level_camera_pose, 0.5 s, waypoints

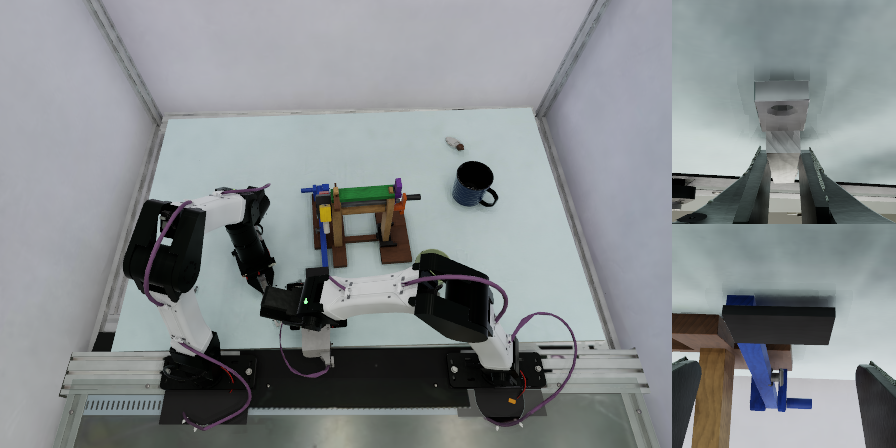R -68 918 369, -2 89 46, -100 1 -7, 71. L -190 947 369, 14 94 -31, 91 0 41, 11. Camera 961, -2 87 50, 100 3 0
R483729342498589546400501493071 L453737342514594469591500541011

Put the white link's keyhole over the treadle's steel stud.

R483730342498589546400501493071 L451721344524592468595486529000
